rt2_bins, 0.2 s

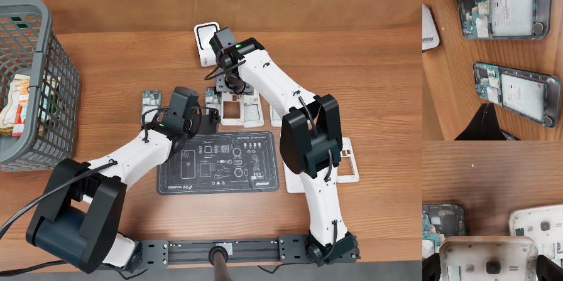R 475 -48 63, 24 -3 -97, -7 -100 1, 69. L 395 88 83, 65 -14 -75, -74 10 -66, 0. Camera 63 32 783, 32 -1 -95, -3 -100 0

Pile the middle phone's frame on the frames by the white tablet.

0 105 88 128 127 129 130 111 128 128 128 128 130 128 255
